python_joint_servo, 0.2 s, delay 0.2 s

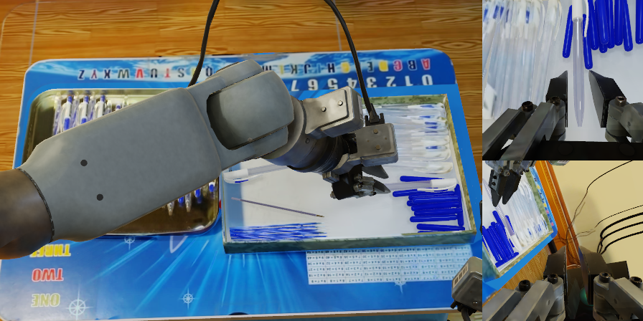R joints -93 38 32 127 -25 -23 -5, 487 -293 153, 95 10 -28, 30 -27 91, 13. L joints -13 -84 69 -55 -48 23 34, 588 -209 20, 14 -62 -77, -99 -5 -14, 20. Camera 88 -18 916, 51 0 -86, -1 -100 0
right.servo_j([-1.625, 0.667, 0.566, 2.218, -0.431, -0.406, -0.085])
right.gripper.move(0.013)
left.servo_j([-0.224, -1.466, 1.197, -0.966, -0.836, 0.405, 0.589])
left.gripper.move(0.020)

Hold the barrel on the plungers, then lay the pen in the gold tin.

right.gripper.move(0.012)
left.servo_j([-0.214, -1.473, 1.204, -0.948, -0.830, 0.391, 0.591])
left.gripper.move(0.019)
